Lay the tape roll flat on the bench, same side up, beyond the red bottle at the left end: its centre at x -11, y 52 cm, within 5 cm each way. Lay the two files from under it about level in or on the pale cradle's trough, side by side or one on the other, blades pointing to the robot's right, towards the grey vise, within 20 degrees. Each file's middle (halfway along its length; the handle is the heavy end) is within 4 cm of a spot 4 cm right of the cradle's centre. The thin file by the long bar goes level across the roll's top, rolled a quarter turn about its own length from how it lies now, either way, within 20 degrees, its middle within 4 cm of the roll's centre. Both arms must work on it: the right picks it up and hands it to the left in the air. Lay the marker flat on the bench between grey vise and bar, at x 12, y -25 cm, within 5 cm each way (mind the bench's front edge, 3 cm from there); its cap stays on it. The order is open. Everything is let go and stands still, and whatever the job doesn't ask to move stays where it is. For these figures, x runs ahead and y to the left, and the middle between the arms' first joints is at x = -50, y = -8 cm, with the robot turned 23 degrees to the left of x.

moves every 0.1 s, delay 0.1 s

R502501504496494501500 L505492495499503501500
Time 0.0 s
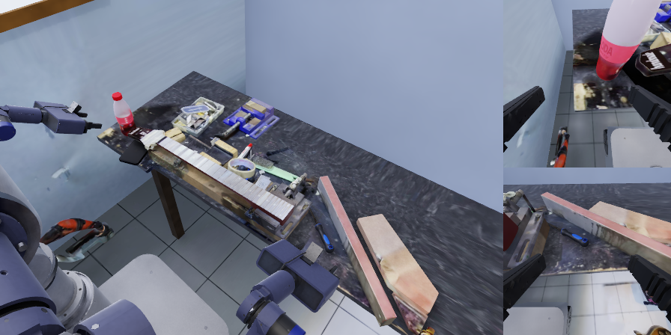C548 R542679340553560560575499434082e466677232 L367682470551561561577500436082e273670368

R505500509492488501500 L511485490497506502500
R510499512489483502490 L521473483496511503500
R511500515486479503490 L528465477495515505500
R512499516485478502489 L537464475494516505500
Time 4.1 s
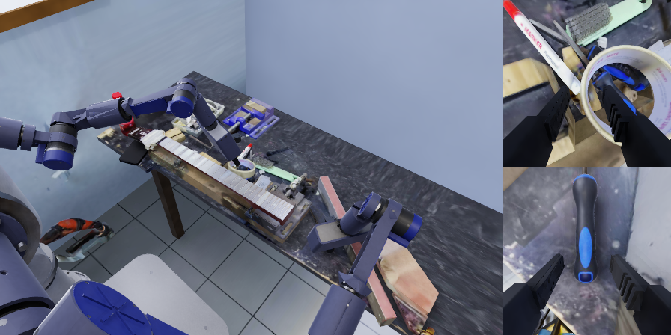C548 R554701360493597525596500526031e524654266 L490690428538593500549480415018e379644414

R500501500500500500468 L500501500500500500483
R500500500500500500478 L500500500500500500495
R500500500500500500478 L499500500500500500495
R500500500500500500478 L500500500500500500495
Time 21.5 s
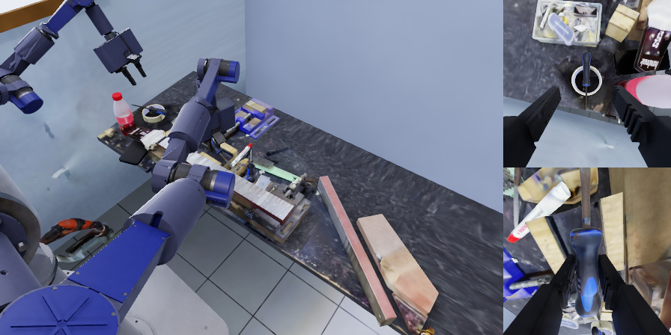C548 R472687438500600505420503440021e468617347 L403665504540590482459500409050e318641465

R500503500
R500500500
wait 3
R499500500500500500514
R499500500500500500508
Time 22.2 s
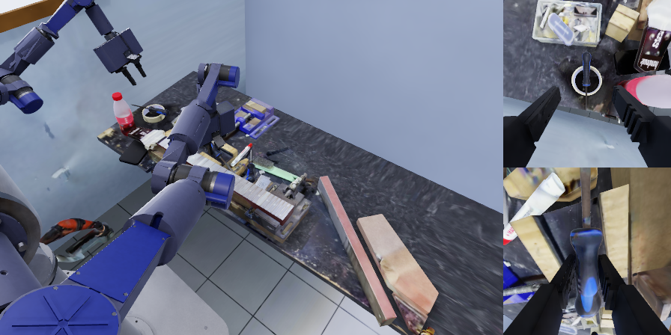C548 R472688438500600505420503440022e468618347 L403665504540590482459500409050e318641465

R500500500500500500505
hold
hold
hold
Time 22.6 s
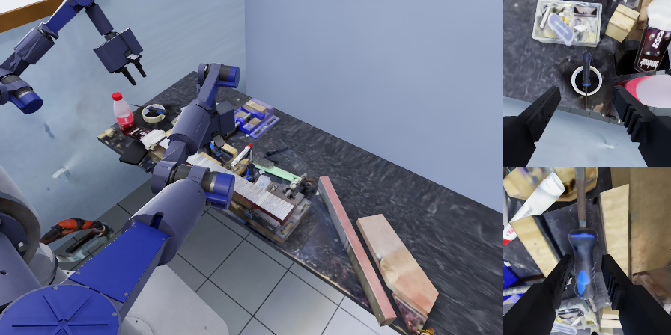C548 R472688438500600505420503440028e468617347 L403665504540590482459500409050e318641465

hold
R500491500499495500500
R500482500499491500500
R504475499500481500500
R506472497500472500500
R511484495500468500506
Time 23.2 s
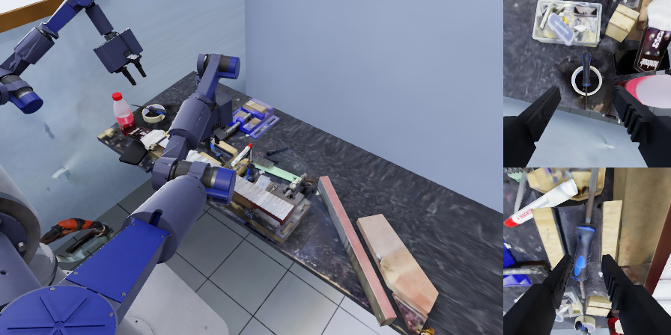C548 R472679437498600504441502420028e470616347 L403665504540590482459500409050e318641465

R516496494499466500506
R518500493499465500500
R518500493499465500500
R518500492499465500500
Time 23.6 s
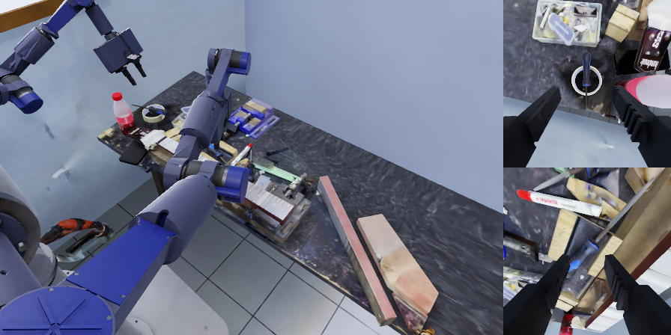C548 R479678435496600502491502400033e476615347 L403665504540590482459500409050e318641465

R517500492500465500500
R517500493500466500500
R518500493499466500500
R518500492499465500506
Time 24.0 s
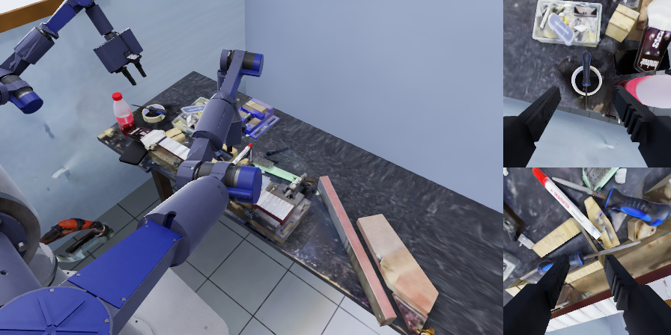C548 R486678432496600500544502410033e482615345 L403665504540590482459500409050e318641465

R517500492499465500506
R518500493499465500500
R518499493500465500500
R517499493500465500500
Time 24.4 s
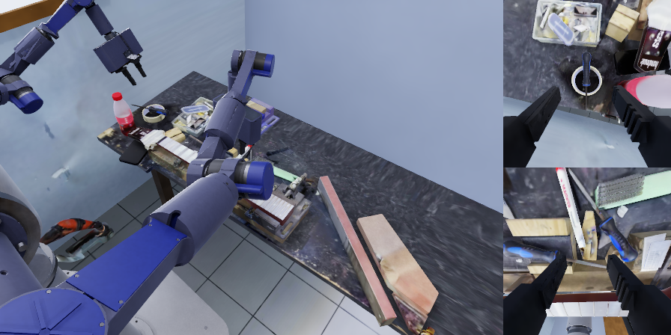C548 R493678429497600497585501447039e487613344 L403665504540590482459500409050e318641465

R517501492499465499500
R516504493499467499500
R516507494499470500500
R509514496500483500500
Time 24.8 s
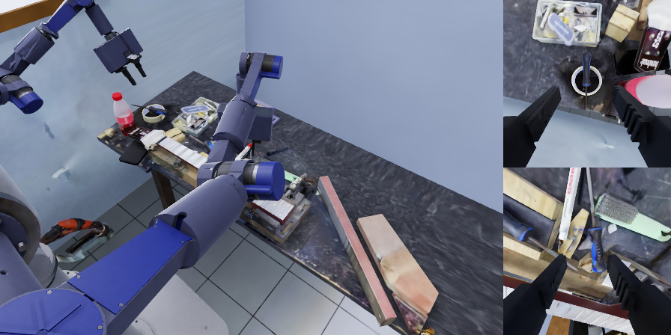C548 R499680426499600495600501495039e491613343 L403665504540590482459500409050e318641465

R504520498500495500500
R501514499
R500504500
hold
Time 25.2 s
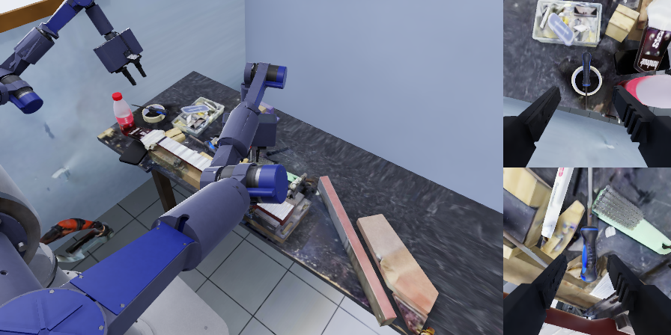C548 R501685425499600495600501499039e492615342 L403665504540590482459500409050e318641465

hold
R500508500
R501516499
R501521498
R500523499
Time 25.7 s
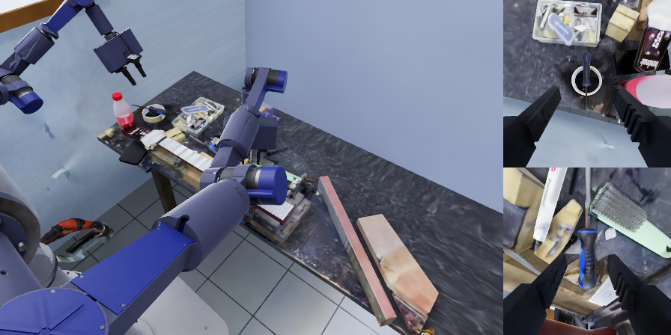C548 R502690425500600495600500499039e492615342 L403665504540590482459500409050e318641465

R500522499
R500519499
R500510499500501500461
R499503500500501500461
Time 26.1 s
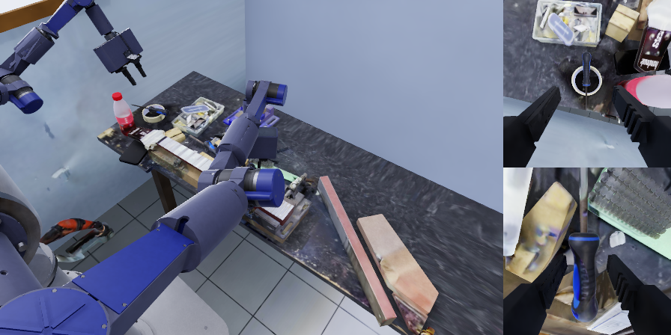C548 R502698424500600495600500499027e491616342 L403665504540590482459500409050e318641465

R500500500500500500473
R500500500500500500478
R500500500500500500478
R500500500500500500478
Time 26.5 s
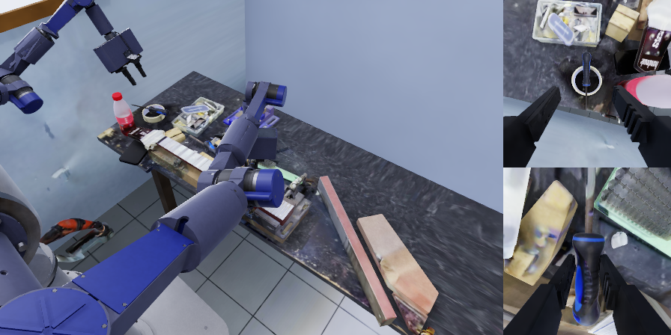C548 R502698424500600495600500498022e491617341 L403665504540590482459500409050e318641465

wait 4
R498492501501505500490
R496483502502511500490
R494471503504520499490
R492463504505527499490
R490470506505532499490
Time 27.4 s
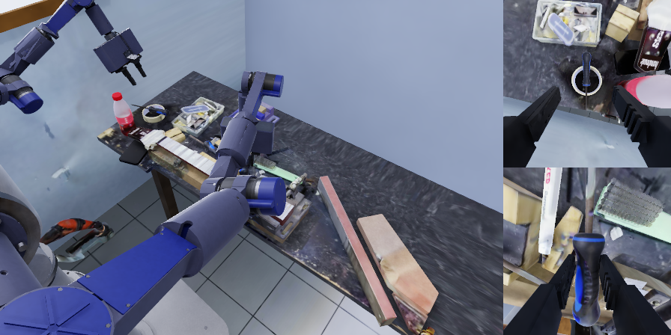C548 R498686426500600501595500470022e491621340 L403665504540590482459500409050e318641465

R489480506504535499490
R488490507503536500490
R487496507502537500490
R487499506502537500490
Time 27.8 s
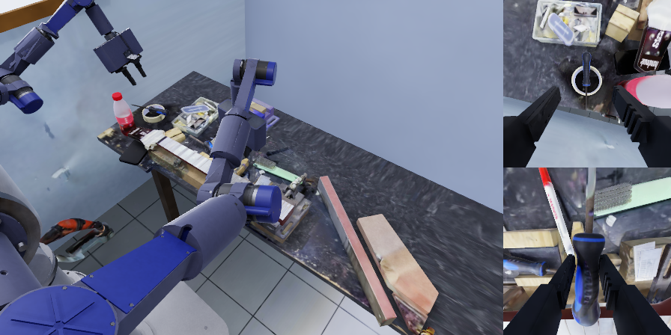C548 R495680428502600504564501423022e488623340 L403665504540590482459500409050e318641465

R487499507502536499490
R487499507502536499490e477502506
R486498507503537500490e476501506
R486499507503537500490
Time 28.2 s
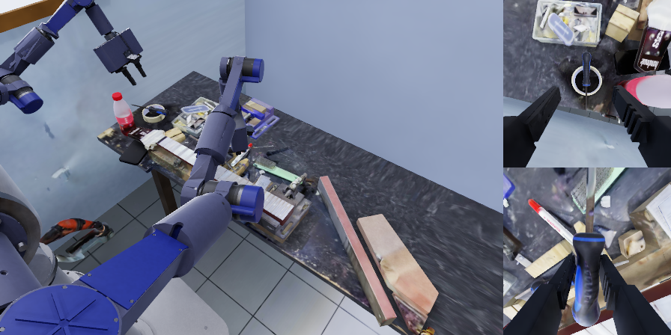C548 R490680431506600505512504401022e480623342 L403665504540590482459500409050e318641465

R487498507502537500490
R486498507502537500490
R486498507502536500490
R487498507502536500490
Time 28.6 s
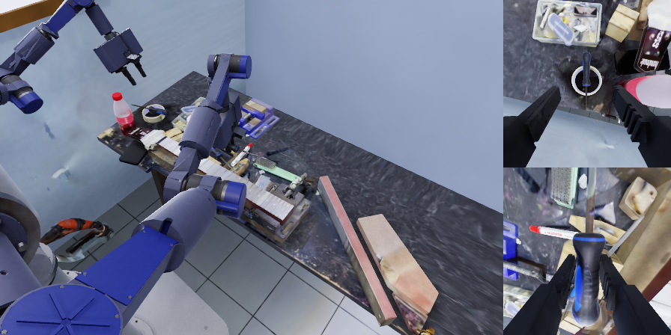C548 R485680434509600503456507410022e472621345 L403665504540590482459500409050e318641465

R488498507503536499490
R490503505502527499490
R492509504501520500490
R496515502501510500490
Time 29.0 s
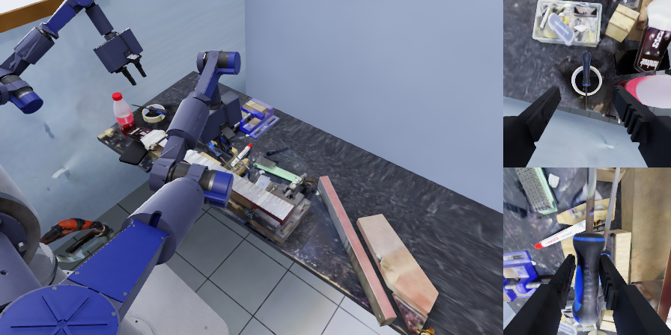C548 R481682436511599501422510438022e467617348 L403665504540590482459500409050e318641465

R498518501
R499512500e503499500
R500503500e504496501
hold
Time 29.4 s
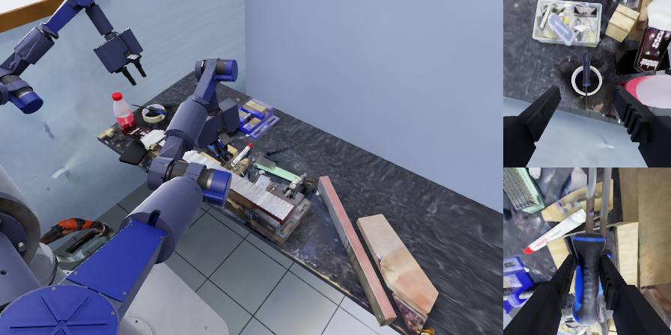C548 R479686436511599502422510439022e467616348 L403665504540590482459500409050e318641465

hold
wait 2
R500500500500501500514
R500500500500501500508
R500500500500500500505
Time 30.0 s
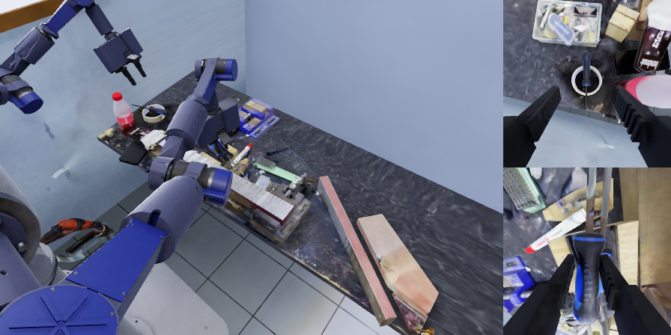C548 R479686436511599502421510439032e467616348 L403665504540590482459500409050e318641465

hold
hold
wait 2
R500490500500495500500
R500479500500491499500
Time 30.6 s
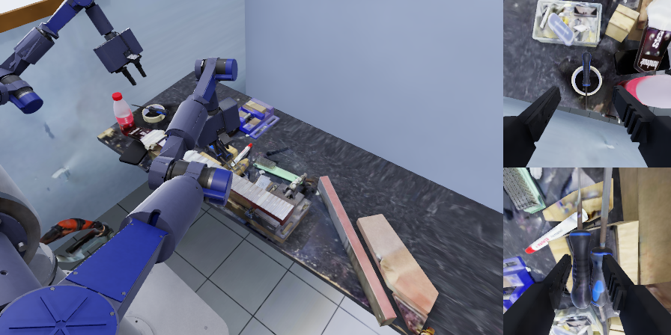C548 R479684436511599502423510437029e468616348 L403665504540590482459500409050e318641465

R503476503501480497500
R506477505501470496500
R510488506501466495500
R513498507501464494500
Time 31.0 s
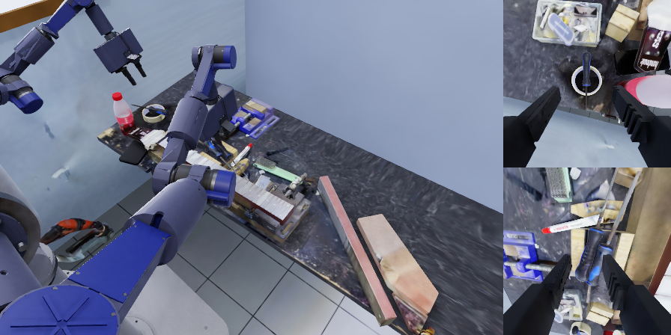C548 R481675439514599509455515412029e471619346 L403665504540590482459500409050e318641465

R514503507501463494500
R513503508502463495500
R513503508502464495500
R513503507501464495500
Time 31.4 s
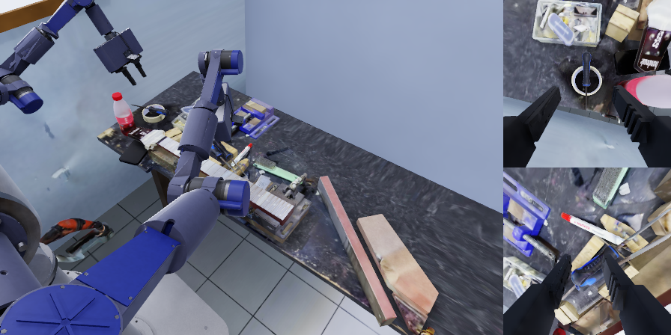C548 R487676442514597520511519402029e477624342 L403665504540590482459500409050e318641465

R513503507501463495500
R513502508502463495500
R513502508502464495500
R514502508501464495500
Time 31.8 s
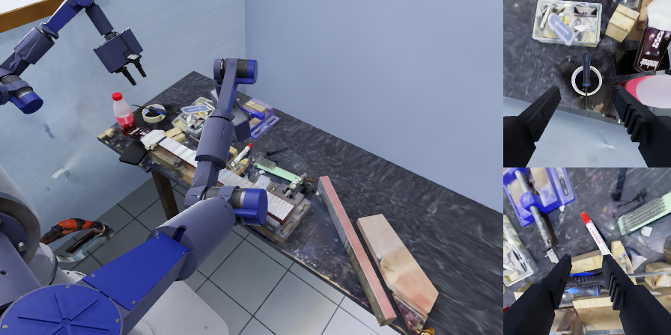C548 R491677446507596529564518425029e485626340 L403665504540590482459500409050e318641465

R512510507501467495500
R511517506501471496500
R506523503500484498500
R502524501500496499500
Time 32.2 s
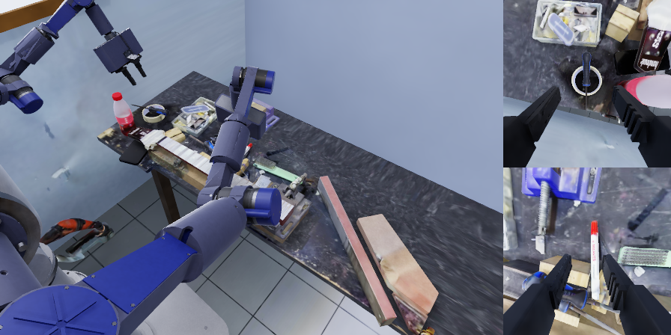C548 R496684448501595531589514456029e490625338 L403665504540590482459500409050e318641465

R500514500
R500505499
hold
hold
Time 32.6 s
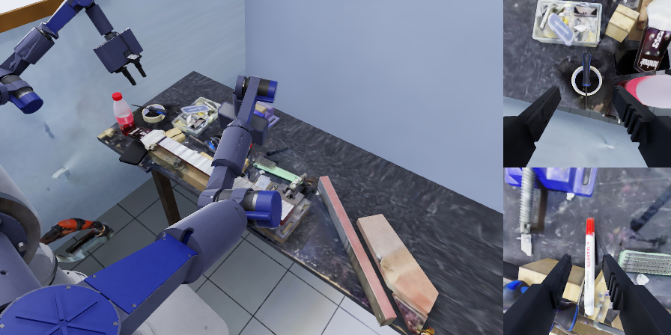C548 R496688448501595531589514457029e490626338 L403665504540590482459500409050e318641465

R500508501
R499516502499500501500
R499521502498500502500
R498522503497500502500
R499520502
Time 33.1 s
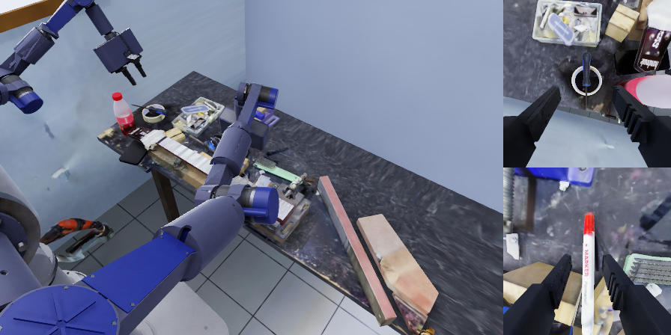C548 R496697448499596528589514457029e488623340 L403665504540590482459500409050e318641465

R498516503498500501500
R499510501499500501470
R498500502500500500470e498499501
R500500500500500500483
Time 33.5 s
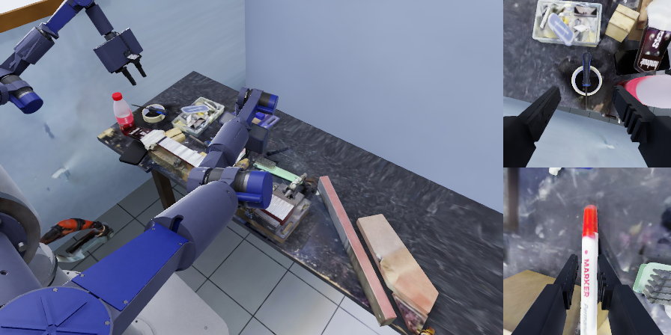C548 R496700450498596528589514457013e485617343 L403665504540590482459500409050e318641465

R500500500500500500488
R500501499500500500488
R500500500500500500488
hold
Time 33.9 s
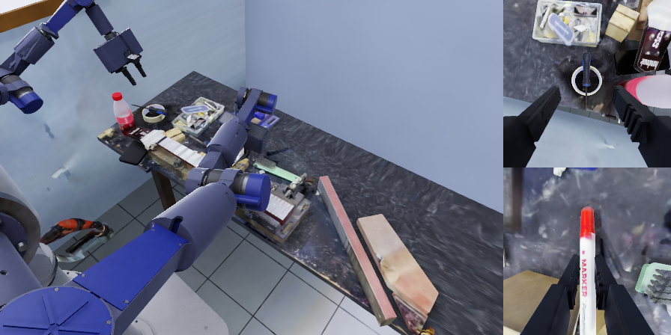C548 R495700450498596528589514457012e485618343 L403665504540590482459500409050e318641465

hold
hold
hold
R507494504504500498490
R513487509508500496490
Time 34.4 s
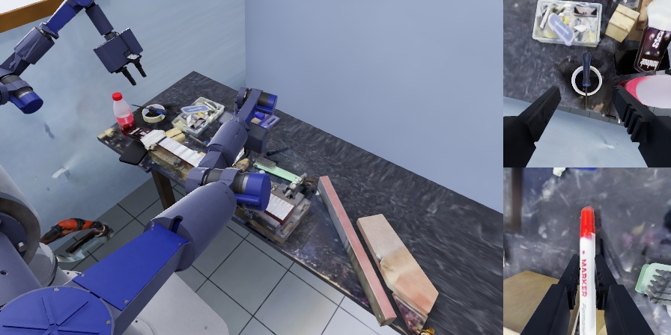C548 R496698451499595530589514458012e486620342 L403665504540590482459500409050e318641465

R514470496506500497490
R512452484
R515448473501499500490
R518448467501498499490
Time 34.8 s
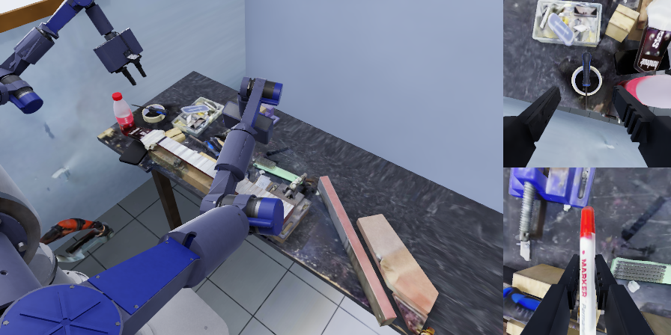C548 R502680446501593536590515459012e494630333 L403665504540590482459500409050e318641465

R526466454501494498490
R530481447502491497490
R534495442501490496490e529532454
R533499442502490496490e526530451
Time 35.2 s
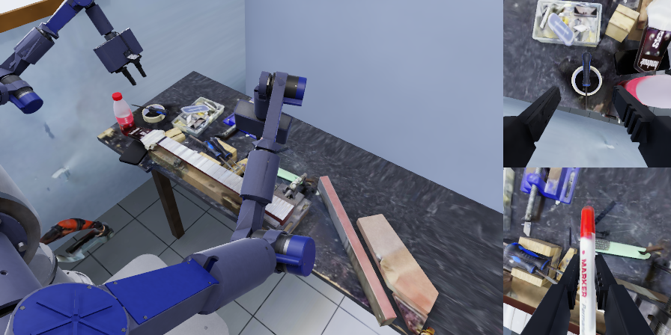C548 R513670425501592538595511471012e508639318 L403665504540590482459500409050e318641465

R534502441503490497490
R533502440502489497490
R534501440502490496490
R533501441502490496490
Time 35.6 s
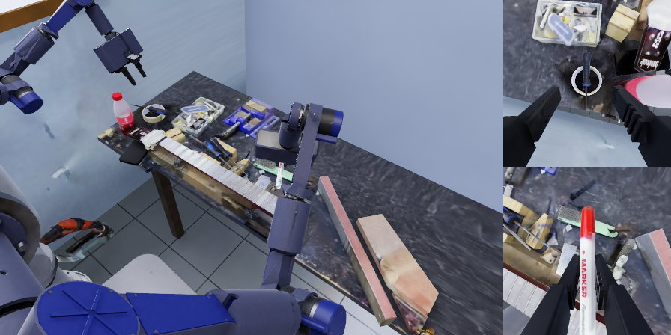C548 R527670401499591542599507487012e519648295 L403665504540590482459500409050e318641465

R533501441502490496490
R534501441502489496490
R530516445502491497490e508509440
R526530448502493498490e498512440
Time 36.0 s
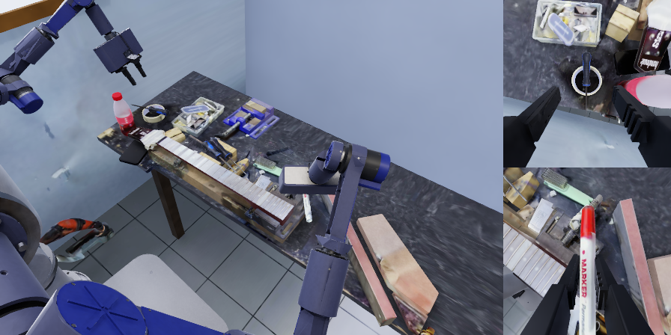C548 R541672376498589545600501503012e526651271 L403665504540590482459500409050e318641465

R514548462501496499490
R506559476
R502551485
R501539490
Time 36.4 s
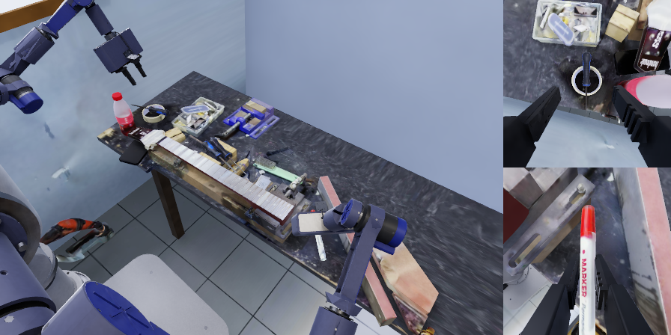C548 R544693365496589546600501507012e522657254 L403665504540590482459500409050e318641465

R500527496
R499520498
R499510499
R500503499
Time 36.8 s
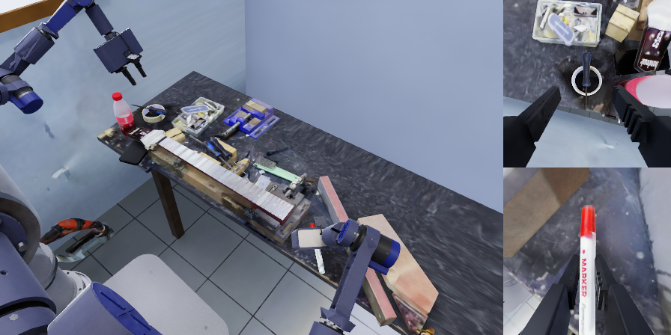C548 R546701363497589546600500506012e519659251 L403665504540590482459500409050e318641465

hold
hold
R500500500500499500516
R500499500500500500516
R500500500500500500513
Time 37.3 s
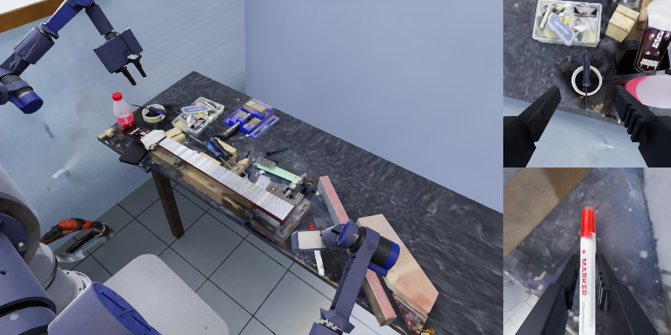C548 R546701363497589546600500507027e519659250 L403665504540590482459500409050e318641465

hold
hold
hold
R500491498
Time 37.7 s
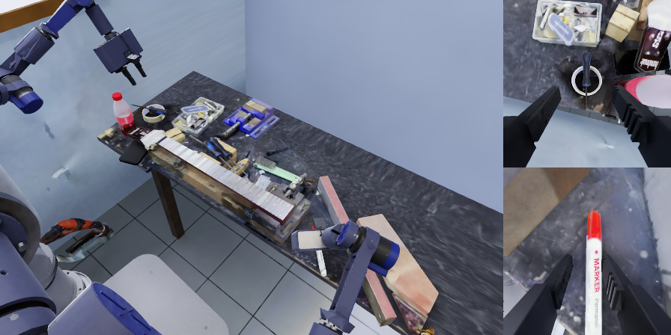C548 R546701363497589546600500507027e520659250 L403665504540590482459500409050e318641465

R500483495
R501470490500500500512
R502459486500500500512
R502456486500500500516
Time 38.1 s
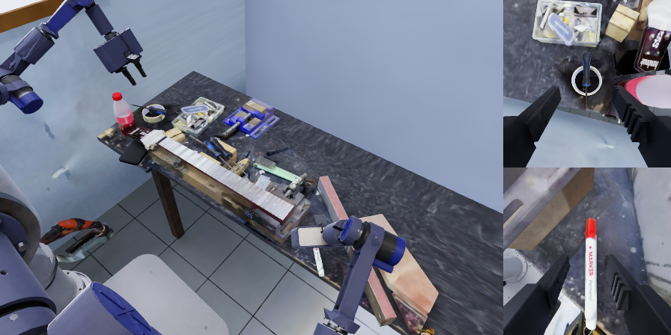C548 R545690360496589546600501507039e523656249 L403665504540590482459500409050e318641465

R502458486500500499511
R502468489500500499505
R501478493
R500489497
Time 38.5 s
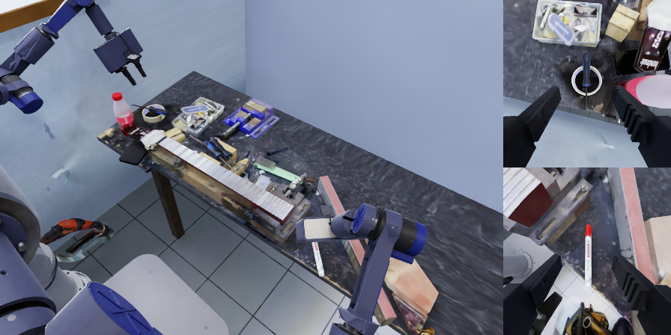C548 R545676355496589546600500507049e527651247 L403665504540590482459500409050e318641465

R500497499
hold
hold
hold
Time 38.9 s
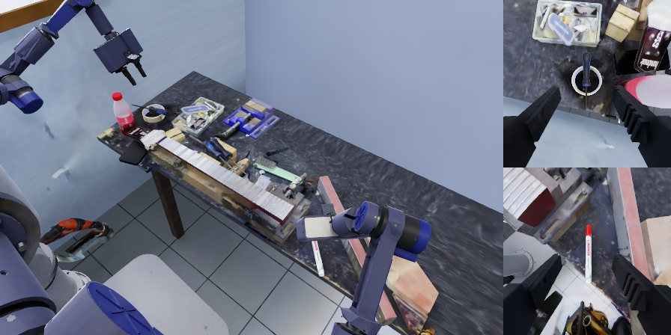C548 R545675355497589546600500507049e528650247 L403665504540590482459500409050e318641465

hold
hold
hold
hold
